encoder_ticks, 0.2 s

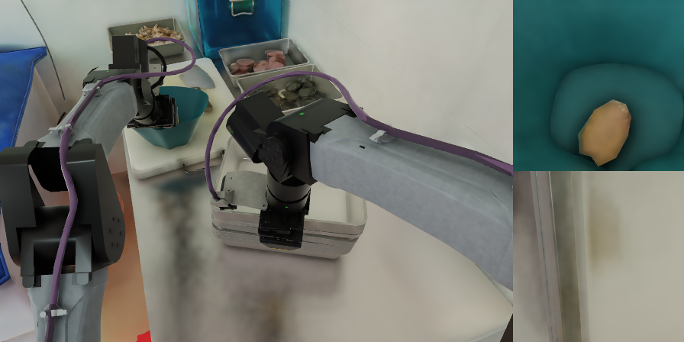R joints 38 114 100 -60 12 -47, 371 13 137, 34 0 -94, 93 -13 34, 68. L joints 4 142 132 -36 0 0, 642 280 127, 69 5 -73, 8 -100 0, 44. Camera 20 52 595, 70 1 -71, 1 -100 0
2479,3343,3183,1364,2186,1518,68,2094,3662,3545,1635,2047,2047,44

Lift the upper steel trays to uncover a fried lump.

2468,3348,3155,1381,2139,1508,68,2087,3640,3559,1615,2047,2046,44
